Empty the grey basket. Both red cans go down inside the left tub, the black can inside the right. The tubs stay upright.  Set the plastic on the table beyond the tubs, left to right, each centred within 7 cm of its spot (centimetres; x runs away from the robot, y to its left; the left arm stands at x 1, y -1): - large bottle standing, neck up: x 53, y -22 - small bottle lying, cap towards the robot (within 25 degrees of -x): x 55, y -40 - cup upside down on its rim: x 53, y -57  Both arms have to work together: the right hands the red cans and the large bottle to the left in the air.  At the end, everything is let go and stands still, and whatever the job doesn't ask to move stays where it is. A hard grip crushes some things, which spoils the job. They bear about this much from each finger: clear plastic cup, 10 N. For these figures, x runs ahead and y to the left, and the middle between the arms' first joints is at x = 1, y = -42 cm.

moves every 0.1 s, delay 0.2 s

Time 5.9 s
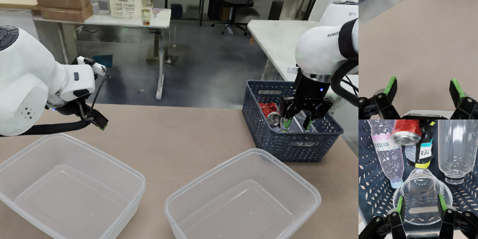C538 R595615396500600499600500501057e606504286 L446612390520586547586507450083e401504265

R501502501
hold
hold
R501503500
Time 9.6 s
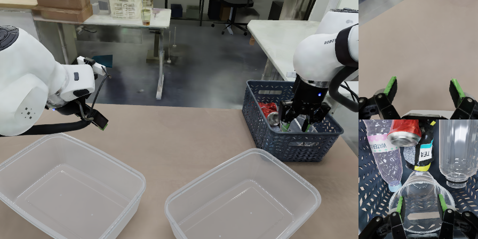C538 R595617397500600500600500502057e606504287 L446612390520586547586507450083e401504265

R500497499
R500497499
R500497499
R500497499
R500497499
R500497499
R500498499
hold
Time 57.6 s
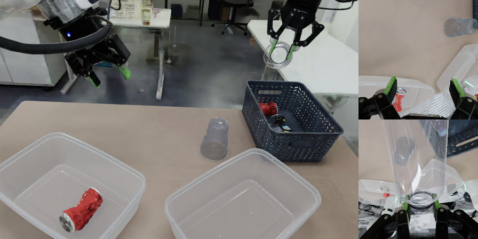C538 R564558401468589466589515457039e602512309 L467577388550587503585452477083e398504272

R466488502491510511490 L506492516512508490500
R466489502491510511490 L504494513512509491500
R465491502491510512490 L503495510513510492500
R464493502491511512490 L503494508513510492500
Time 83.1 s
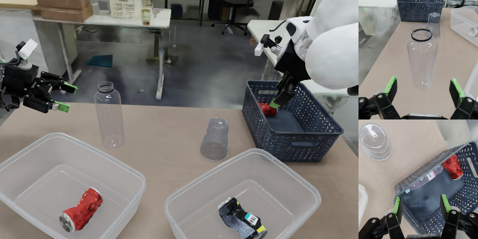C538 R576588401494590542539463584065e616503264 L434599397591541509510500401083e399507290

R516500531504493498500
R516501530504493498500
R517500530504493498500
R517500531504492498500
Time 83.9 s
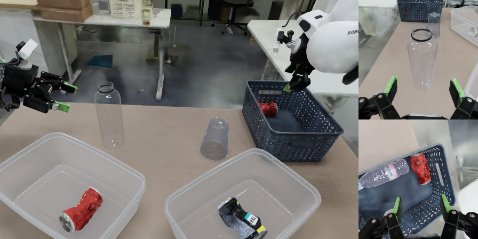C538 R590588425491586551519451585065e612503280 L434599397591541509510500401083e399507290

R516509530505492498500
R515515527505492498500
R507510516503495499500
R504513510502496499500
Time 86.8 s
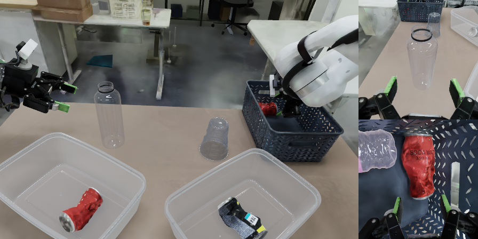C538 R599625444485582556497443582065e596516314 L434599397591541509510500401083e399507290

R498512509
R499507507
R499505505
R499507505
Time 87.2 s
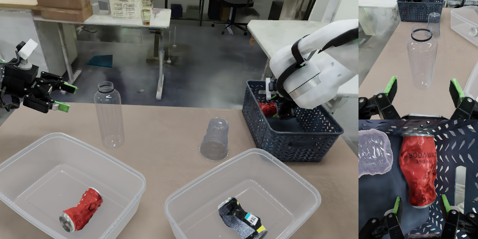C538 R598630447485582556497443582065e595518318 L434599397591541509510500401083e399507290

R498506505
R499506505
R499505505
R499503503
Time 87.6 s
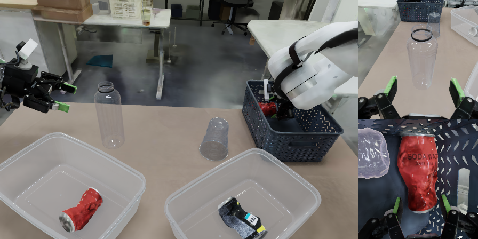C538 R598633449485582555497444583065e595520320 L434599397591541509510500401083e399507290

R500501502
hold
hold
hold
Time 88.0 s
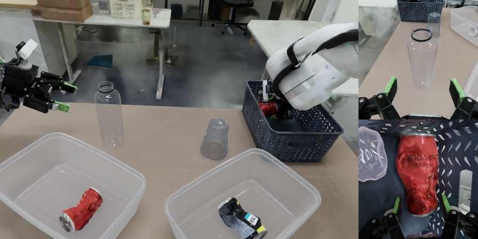C538 R598634449485582556497443582065e595521321 L434599397591541509510500401083e399507289

hold
R500500500500500500460 L507489494496498500500
R500500500499500500460 L514479488491496500500
R500500500499500500460 L517471483490495501500
R500500500500500500460 L516474483489495501500
R500500500500500500460 L512482487492496501500
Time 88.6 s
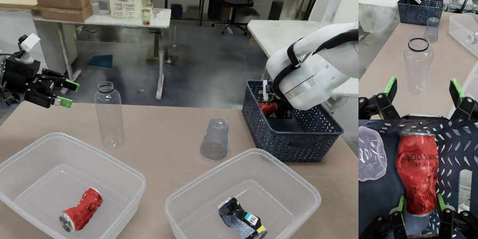C538 R598633449485582555497444583050e595521321 L439591393591541510515490402083e395506282

R500500500500500500460 L513481488492496501500
R500500500500500500460 L515478486490495500500
L513479487492496500500
R501480497499500501490 L514480487491495501500
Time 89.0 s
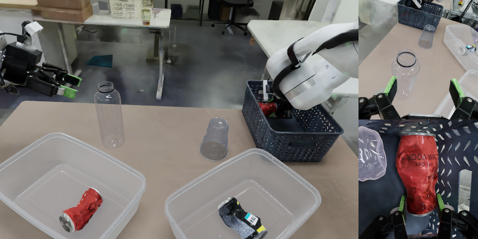C538 R598633449485582555497444583050e595520319 L446580386590542510522475406083e388505269

R502461495 L518478487487494501500
R501453492497501502490 L520476489489494501500
R500462491495503503490 L514484494492495501500
R501470495494504503490 L512491496492496500500
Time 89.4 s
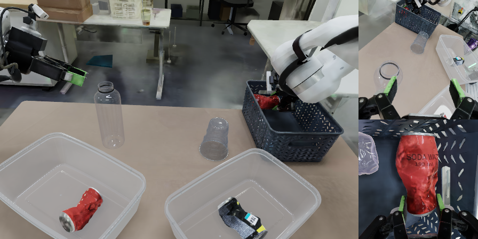C538 R598620449483582555499444583050e596516315 L453571382589544510528462412083e385506261

R501478497496502502490 L510492498494498500500
R501475496495502502490 L509492500495498500500
R501472497494504503490 L511493500494497501500
R500463498493505504490 L515491500493496501500
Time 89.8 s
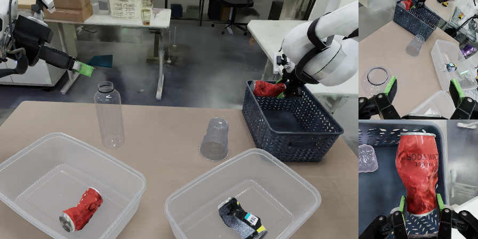C538 R598608447482585550506451587050e599511307 L458568381589544509532452418083e385506258

R501475496495503503490 L510493501496497501500
R499479495494504503490 L510495502495498500500
R494475494492507505490 L514495503493497500500
R495466494491507506490 L518493505493497500500
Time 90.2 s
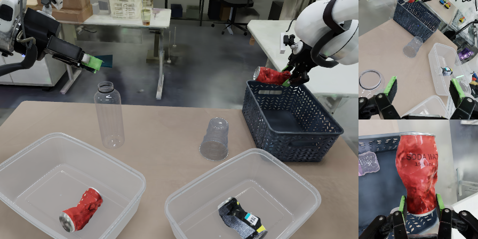C538 R598598446480587545513457589050e601510304 L461565381589545510536447423083e387506259

R493470489490508508490 L520495509492495500500
R486480487488510509490 L521496510490495500500
R479485486486510509490 L525497513490495500500
R479487486486510509490 L524498515490495500500
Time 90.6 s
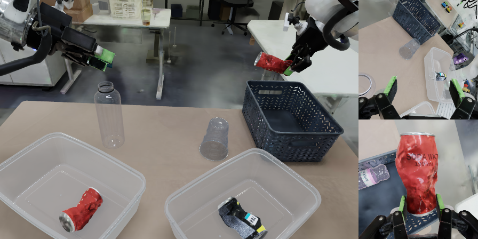C538 R594586443474590535529473592050e602509302 L470563383588546509540437433083e389505262

R479493486486510509490 L522501516491495500500
R478497486487511510490 L522501516492496500500
R477497485487511510490 L522502518492496500500
R477497485487510510490 L522503518492496500500
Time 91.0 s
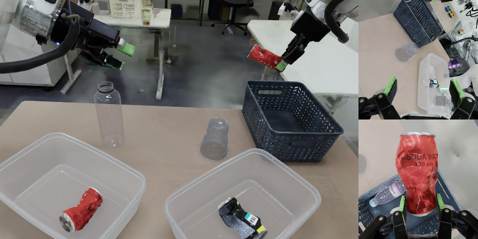C538 R584582437465591521545496589050e602509303 L479563389588547509544429445083e395504269

R476496484487510510490 L522503518492496500500
R477497486487511510490 L522503517492496500500
R477497485487510509490 L521503518492496500500
R477496485487510510490 L521503518492496500500
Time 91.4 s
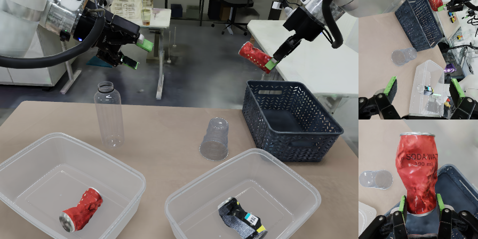C538 R574580430454588511557520579050e601509303 L488564396587548508546423457083e401505278

R476496485487511510490 L522503518492496500500
R477497485487511510490 L522503517492496500500
R476497483487510510490 L522503517492496500500
R476496483487510510490 L521503518492496500500
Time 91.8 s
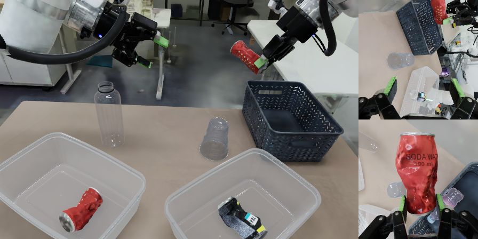C538 R563579424442582503564543564050e601509303 L497565403587549507548418469083e408506285

R477497483486510510490 L521503518492496500500
R477497484487510510490 L522504518492497500500
R476496484487511510490 L522503517492497500500
R476496483487511510490 L522503517492496500500
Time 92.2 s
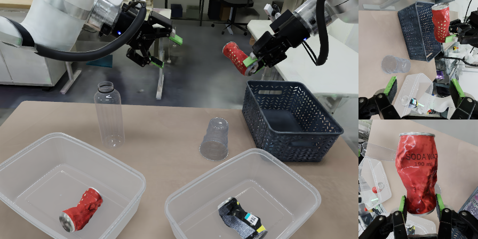C538 R553577418431572497564563544050e601508301 L505567409587550506550415482083e415509293

R476497483487511510490 L521503517492496500500
R478498485488510509490 L520503516493496500500
R486498491493506505490 L513502511495498500500
R488498492494505505490 L511501509496498500500
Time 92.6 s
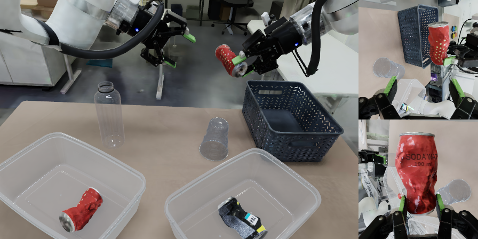C538 R542575411420560496558579520050e602507298 L514568417586550506551414495083e421513300

R488498492493506505490 L511501509495498499500
R488500490493506505490 L513503511495498500500
R492499493495504503490 L510503508497499500500
R495498495497503503490 L506500506498499500500
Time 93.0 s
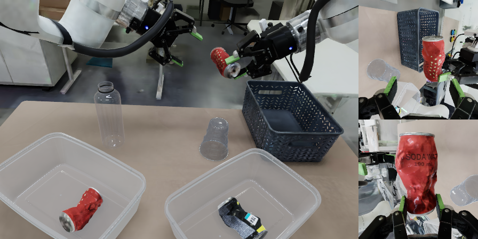C538 R537575408416554497553584508050e603506295 L519569420586550505550414502083e424516304

R496500496497502502490 L505500504497499500500
R496500496497502501490 L506503505
R496500496498502501490 L507503506498499500500
R496500497498502502490 L506502505497499500500
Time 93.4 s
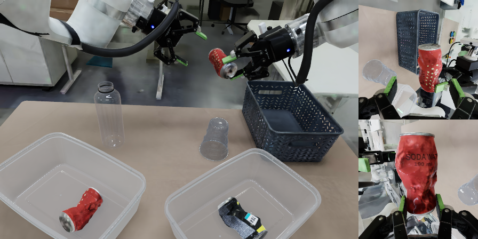C538 R536574407414552497551586504050e604506294 L521569422586551505550414505083e426518306

R496500495497502502490 L506501505
R498500497 L503501504
R499500498 L501501502
hold
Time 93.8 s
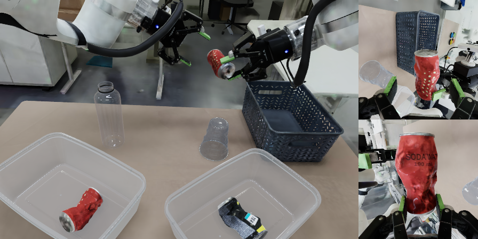C538 R534574406413549498549587501050e604506294 L523570423586551505550414507083e427519308

hold
hold
hold
hold
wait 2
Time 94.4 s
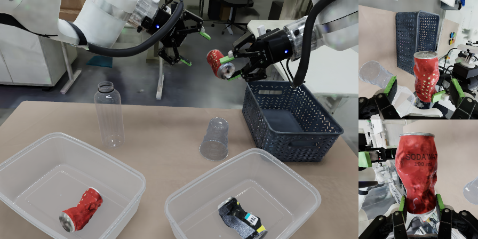C538 R534574406413549498549587500050e604506293 L523570423586551505550414508083e428520309

L510505501
L519509502
L516507503
L513505503
L511503502
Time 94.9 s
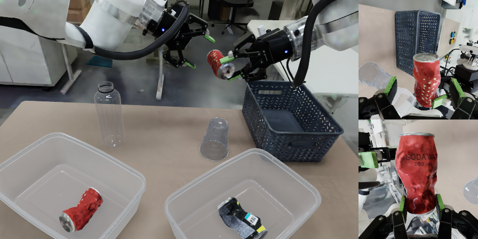C538 R534574406413550498550587500050e604506293 L529573424586551504551414508083e430522311

L515507501
L512506502
L507503501
L505502501
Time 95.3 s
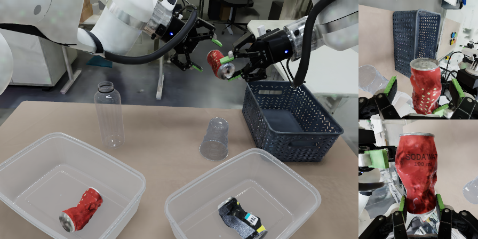C538 R534574406413550498550587500050e604506293 L533575424586551504551414508083e432524312

L507503501
L508504502
L508503501
L507503501
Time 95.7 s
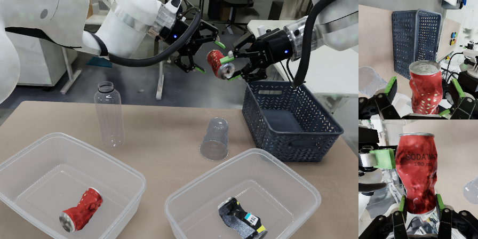C538 R534574406413550498550587500050e604506293 L535576424586551504550414508083e433525313

L505501501
L502500501
hold
hold
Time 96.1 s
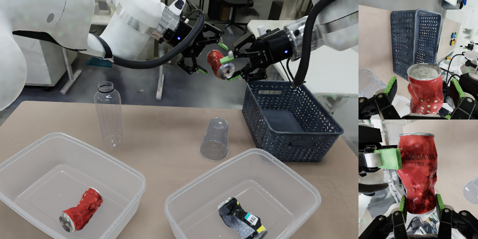C538 R534574406413550498550587500050e604506293 L537577424586551504550414508083e434526314

hold
L500500500500499499460
L500500500500499499460
L500500499500500500460
L500499499500500500460
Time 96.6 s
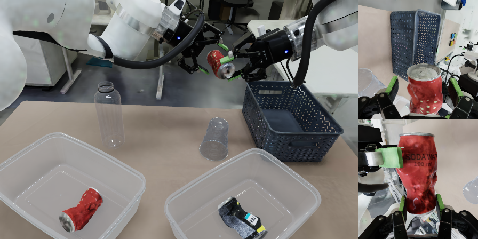C538 R534574406413550498550587500050e604506293 L537577425586550505550414508070e434526314

L500499499500500500460
L499500499500500500460
L499500499500500500460
L499500499500500500460
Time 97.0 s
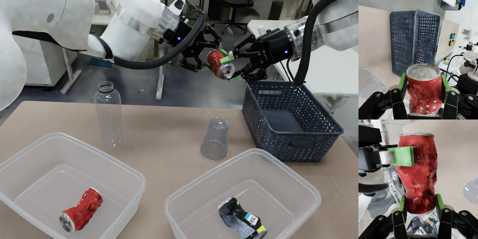C538 R535574406413550498550587500050e604506293 L537577425586550505550414508053e434526313

R500499500501500500520 L500500499500500500460
R500499500501500500520
R500500500500500500520
R501501500500500500513
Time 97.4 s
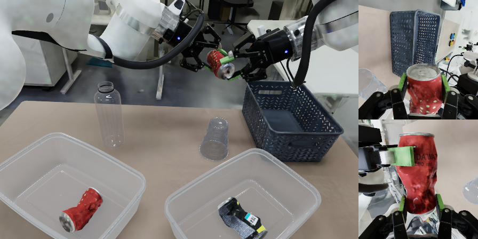C538 R534574406413550498550587501057e604506293 L537577425586550505550414508053e434526313

R507498501
R512494501
R517491500 L486500500500500503490
R516491500 L473501499500501505490
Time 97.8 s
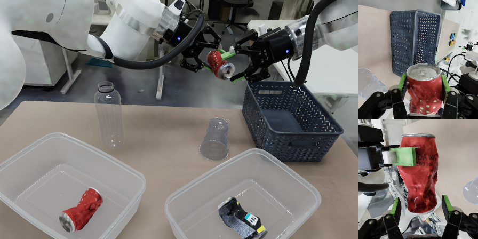C538 R537573406413550499550587501070e605505293 L537577424586550505550414508053e433525313

R516493500 L464500495500502506490
R516493500499500499500 L465500491500502506490
R517495499498499498500 L469501487501502507490
R517496499498499497500 L470501484501503508490
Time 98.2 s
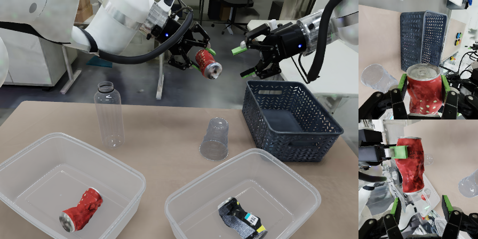C538 R544569406413550498550587501070e607505292 L523577422582558504557418507053e429521309

R517500499498498497500 L472501480502504508490
R518503499498498496500 L474501478502504508490
R518506499497498495500 L477501474502504508490
R517507499497498494500 L477501474501504508490
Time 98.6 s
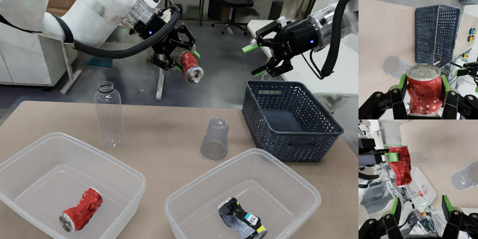C538 R551569405416553495553585500070e607505292 L513577416576565501565424502053e424516303

R515508498497497494500 L478501473501504508490
R516509499497497494500 L478501473502504508490
R517509499497497494500 L479500473502504508490
R517508499497497494500 L478501474502504508490
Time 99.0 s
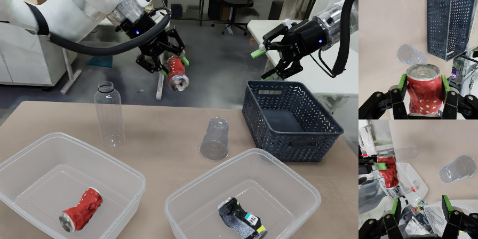C538 R557572404421560490560580499070e607506294 L504577404568573498573432495053e418510295

R516508498497497494500 L478501474502505508490
R516508498497497494500 L478501473502505508490
R516509498497497494500 L478501474502504508490
R516509499497497493500 L477502474502504508490
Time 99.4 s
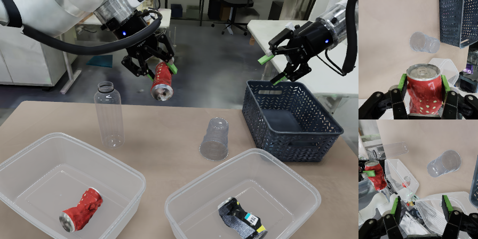C538 R565575403427567484568573499070e606507297 L494577392558581496580442487053e410506285

R516509499497497493500 L477503475502504508490
R516508498497497494500 L476503476502504508490
R517509498497497494500 L475505477502504508490
R517509498497497494500 L474506477501504508490
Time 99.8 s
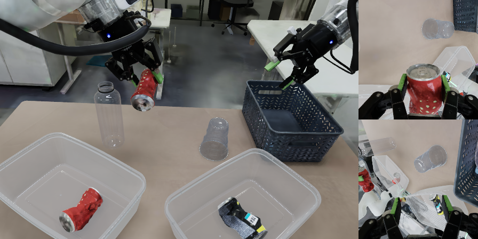C538 R571579402435573479574567500070e606508300 L485578382549587495585452480053e403505277

R515510499497497494500 L474507478502504508490
R515511499497497495500 L474507479502505508490
R515512499497497495500 L473509480502505508490
R515512498497497494500 L472510482502504508490
